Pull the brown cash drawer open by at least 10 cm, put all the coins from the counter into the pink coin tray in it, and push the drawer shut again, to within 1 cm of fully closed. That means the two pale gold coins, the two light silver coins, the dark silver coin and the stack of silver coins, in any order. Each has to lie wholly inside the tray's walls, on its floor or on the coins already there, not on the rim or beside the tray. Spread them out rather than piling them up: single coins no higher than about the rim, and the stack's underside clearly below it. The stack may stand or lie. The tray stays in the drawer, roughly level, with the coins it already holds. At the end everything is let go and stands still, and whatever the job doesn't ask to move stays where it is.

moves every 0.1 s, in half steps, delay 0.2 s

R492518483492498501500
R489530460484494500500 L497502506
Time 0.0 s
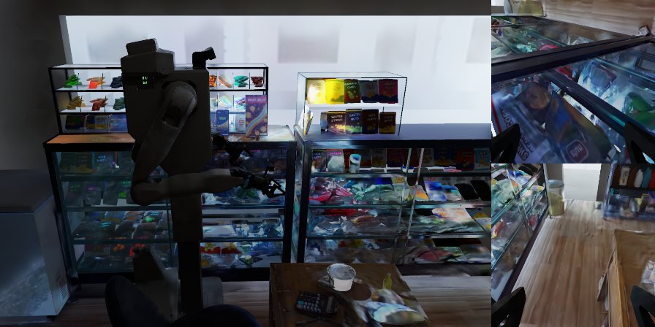C520 R544679652593535513515498401090e386670633 L503686770575566510435575492089e359663732

R480544449480492501500 L497502506
R478556441475492503500 L497500504
R477554445475492503500
R479552447477490503500
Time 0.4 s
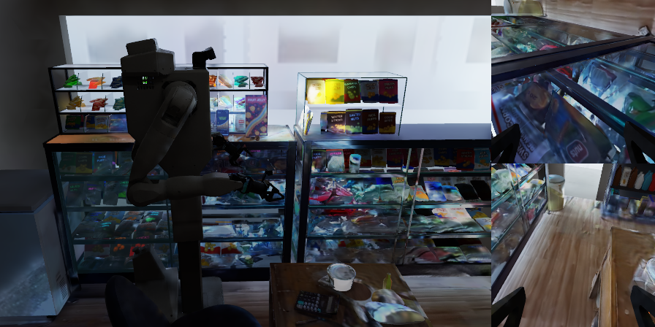C520 R541686645592537513519487403090e383668626 L503686770575566510435575492089e359663732

R479550443477490503500
R479550443475492503500
R479552443475492503500
R479550445477490503500
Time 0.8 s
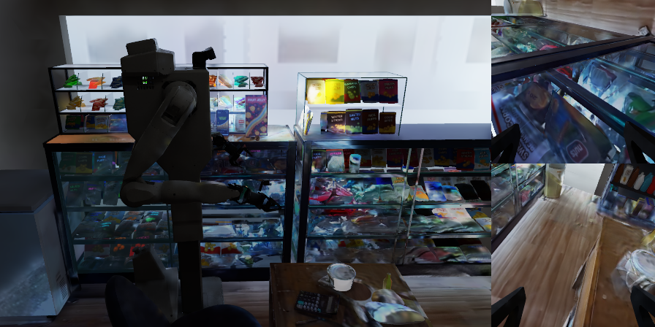C520 R536697634590541513526472408090e380663614 L503686770575566510435575492089e359663732

R479550443477490503500
R479550443476492501500
R479552445478492501500
R477552445477492503500
